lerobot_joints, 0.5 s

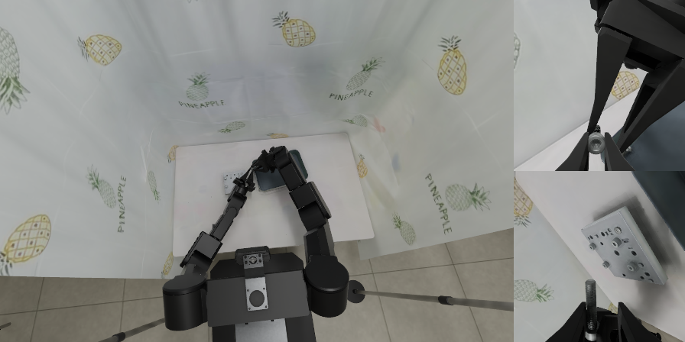R joints -47 9 30 -61 -89 -54 74, 546 -38 141, 0 78 -62, -55 -52 -65, 23. L joints 20 -7 -39 79 -3 6 -3, 532 -19 145, 87 -48 0, -45 -82 -35, 11. Camera 30 -17 1292, 40 -2 -92, -10 -100 -2
{"right_j1.pos": -47.1, "right_j2.pos": 9.4, "right_j3.pos": 30.3, "right_j4.pos": -61.0, "right_j5.pos": -89.0, "right_j6.pos": -53.6, "right_j7.pos": 73.9, "right_grip.pos": 23, "left_j1.pos": 20.0, "left_j2.pos": -6.9, "left_j3.pos": -39.0, "left_j4.pos": 78.8, "left_j5.pos": -2.8, "left_j6.pos": 6.2, "left_j7.pos": -2.9, "left_grip.pos": 11}

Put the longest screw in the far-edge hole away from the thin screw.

{"right_j1.pos": -50.3, "right_j2.pos": 14.5, "right_j3.pos": 32.4, "right_j4.pos": -60.3, "right_j5.pos": -92.6, "right_j6.pos": -53.0, "right_j7.pos": 76.2, "right_grip.pos": 24, "left_j1.pos": 19.9, "left_j2.pos": -7.0, "left_j3.pos": -39.2, "left_j4.pos": 78.9, "left_j5.pos": -2.8, "left_j6.pos": 5.9, "left_j7.pos": -3.1, "left_grip.pos": 5}
